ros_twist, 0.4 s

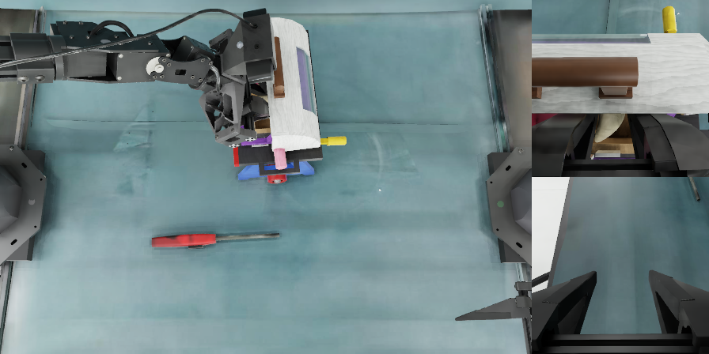R -202 -269 138, 0 89 -46, 100 0 -1, 44. L 126 -4 154, 5 -67 -74, -100 -9 2, 21. Camera -155 2 783, 26 0 -97, 1 -100 0

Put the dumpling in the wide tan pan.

right_twist: {linear: {x: 0.000, y: 0.000, z: 0.000}, angular: {x: 0.00, y: 0.00, z: 0.00}}
right_gripper: {position: 0.045}
left_twist: {linear: {x: 0.002, y: 0.002, z: -0.001}, angular: {x: 0.01, y: -0.04, z: -0.02}}
left_gripper: {position: 0.018}
